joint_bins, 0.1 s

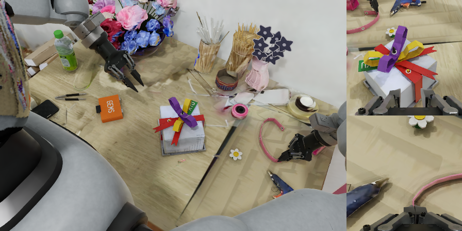R joints 15 57 -96 38 40 38 -71, 532 -318 18, -22 38 -90, 87 48 0, 1. L joints 126 23 -67 -99 -57 -3 53, 422 171 215, 1 -72 -69, -100 5 -6, 28. Camera -14 -225 848, 50 31 -81, 52 -85 0

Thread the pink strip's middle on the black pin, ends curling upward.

128 128 128 127 129 129 127 0 126 124 130 126 130 130 128 69
